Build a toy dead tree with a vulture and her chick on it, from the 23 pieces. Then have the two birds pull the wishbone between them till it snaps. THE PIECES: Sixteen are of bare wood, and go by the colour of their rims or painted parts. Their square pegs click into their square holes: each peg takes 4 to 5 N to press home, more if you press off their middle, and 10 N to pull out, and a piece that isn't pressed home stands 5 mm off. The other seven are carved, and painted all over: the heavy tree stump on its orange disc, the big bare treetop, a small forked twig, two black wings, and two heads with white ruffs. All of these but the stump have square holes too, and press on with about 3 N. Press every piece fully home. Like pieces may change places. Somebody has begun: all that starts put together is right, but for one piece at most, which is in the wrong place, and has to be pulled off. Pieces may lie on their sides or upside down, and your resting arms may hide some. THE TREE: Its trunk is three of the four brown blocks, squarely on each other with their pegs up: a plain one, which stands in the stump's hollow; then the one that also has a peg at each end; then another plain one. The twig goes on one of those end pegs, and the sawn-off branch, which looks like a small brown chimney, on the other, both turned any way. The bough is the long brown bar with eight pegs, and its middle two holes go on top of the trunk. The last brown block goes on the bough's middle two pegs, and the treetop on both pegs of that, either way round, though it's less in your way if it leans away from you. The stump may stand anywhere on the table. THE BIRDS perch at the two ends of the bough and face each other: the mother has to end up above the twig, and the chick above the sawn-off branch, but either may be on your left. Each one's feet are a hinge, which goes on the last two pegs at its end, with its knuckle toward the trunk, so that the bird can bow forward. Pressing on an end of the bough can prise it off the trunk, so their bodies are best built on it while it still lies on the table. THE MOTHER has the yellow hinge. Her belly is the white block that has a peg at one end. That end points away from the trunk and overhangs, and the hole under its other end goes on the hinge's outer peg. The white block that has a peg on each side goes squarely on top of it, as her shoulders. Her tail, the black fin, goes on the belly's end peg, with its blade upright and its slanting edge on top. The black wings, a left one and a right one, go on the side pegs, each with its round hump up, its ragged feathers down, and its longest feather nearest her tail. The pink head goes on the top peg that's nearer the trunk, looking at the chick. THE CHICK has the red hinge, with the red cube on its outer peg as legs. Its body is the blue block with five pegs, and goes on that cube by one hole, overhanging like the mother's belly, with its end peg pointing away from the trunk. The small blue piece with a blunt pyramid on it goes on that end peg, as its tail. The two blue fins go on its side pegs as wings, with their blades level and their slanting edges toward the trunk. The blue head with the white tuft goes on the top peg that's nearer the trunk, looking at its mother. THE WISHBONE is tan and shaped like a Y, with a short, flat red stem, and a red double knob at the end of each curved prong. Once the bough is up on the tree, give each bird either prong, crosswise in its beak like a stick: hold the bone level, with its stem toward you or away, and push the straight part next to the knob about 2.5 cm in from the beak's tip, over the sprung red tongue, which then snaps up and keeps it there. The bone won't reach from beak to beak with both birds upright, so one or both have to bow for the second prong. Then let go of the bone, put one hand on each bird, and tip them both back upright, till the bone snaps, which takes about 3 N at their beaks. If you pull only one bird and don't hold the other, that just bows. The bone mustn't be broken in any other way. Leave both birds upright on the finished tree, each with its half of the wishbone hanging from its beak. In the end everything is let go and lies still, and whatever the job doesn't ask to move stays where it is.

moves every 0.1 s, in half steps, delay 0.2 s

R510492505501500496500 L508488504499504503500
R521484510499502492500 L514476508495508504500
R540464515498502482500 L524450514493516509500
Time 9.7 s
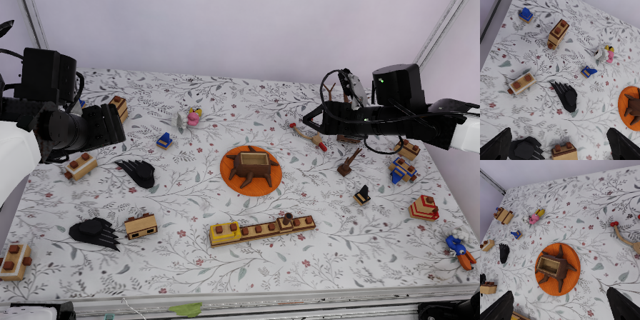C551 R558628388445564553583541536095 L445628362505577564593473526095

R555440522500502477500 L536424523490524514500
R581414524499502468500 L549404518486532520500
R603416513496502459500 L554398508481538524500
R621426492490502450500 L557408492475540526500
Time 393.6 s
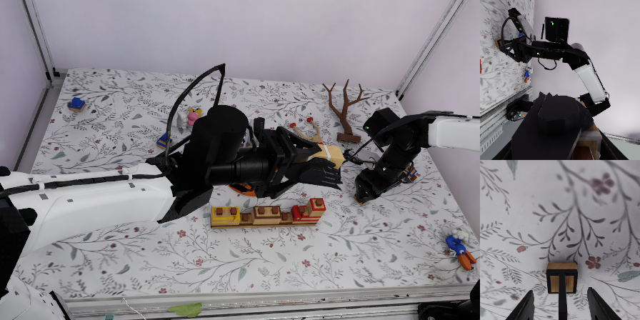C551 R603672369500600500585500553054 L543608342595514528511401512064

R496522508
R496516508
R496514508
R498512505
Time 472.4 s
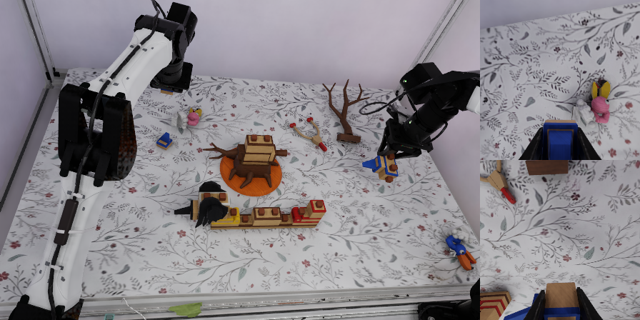C551 R608647383491599514599510490031 L473645424491586550599511498031

R462482461503540520490 L588402513545494488490
R462482461501540521490 L589400510545494488490
R465484462501540521490 L588398508546494485490
R465484462500540523490 L587398504545494483490
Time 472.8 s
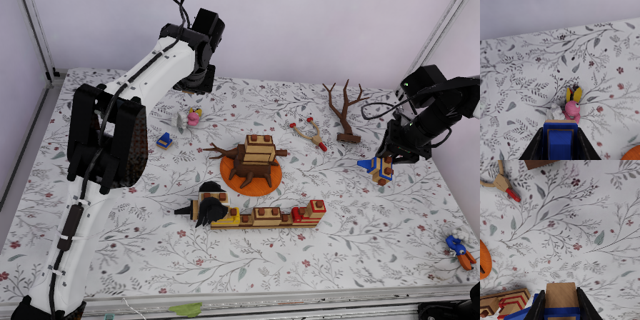C551 R604644378488598516595516473031 L487641423493580560600509499031

R466488459499540522490 L585400501544494482490
R466488459498540524490 L586394496545492477490
R466488459497540522490 L585392494544492475490
R468490459497540522490 L585392488544494473490
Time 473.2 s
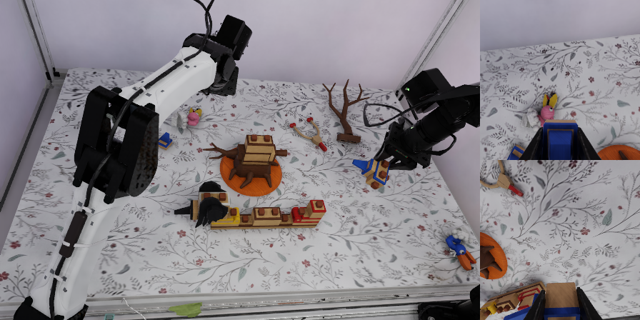C551 R599642373484597518588523458031 L501636422497571570600505499031

R468490459496540523490 L584392484545494471490
R470492458496540525490 L582392479544494469490
R470492458496538525490 L581392477544494469490
R470494460496536523490 L580388473543494465490
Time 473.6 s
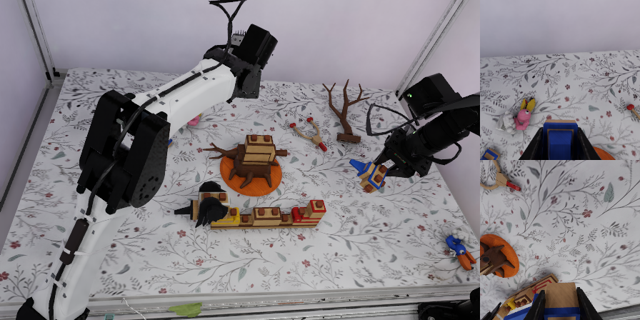C551 R596640367480596520577528443031 L514630418503562578600498498031

R470494460494534524490 L579390467542494463490
R471496462493534522490 L576392464539494462490
R472498463494528519490 L574392458539494460490
R471498468495522517490 L571392455538494458490
